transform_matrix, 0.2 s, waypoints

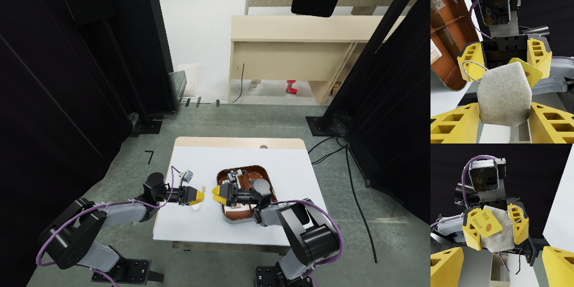R 254 -46 179, 5 100 -1, 13 -1 -99, 69. L 238 8 183, 0 -100 -9, -21 -9 97, 41. Camera -46 -70 870, 63 4 -78, 4 -100 -2
right matrix: 0.990 0.131 0.047 0.254 -0.046 -0.012 0.999 -0.046 0.131 -0.991 -0.006 0.179; gripper: 0.069
left matrix: 0.978 -0.206 0.001 0.238 -0.018 -0.090 -0.996 0.008 0.206 0.974 -0.092 0.183; gripper: 0.041

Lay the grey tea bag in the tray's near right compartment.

right matrix: 0.988 0.138 0.072 0.261 -0.074 0.009 0.997 -0.025 0.137 -0.990 0.019 0.187; gripper: 0.068
left gripper: 0.037
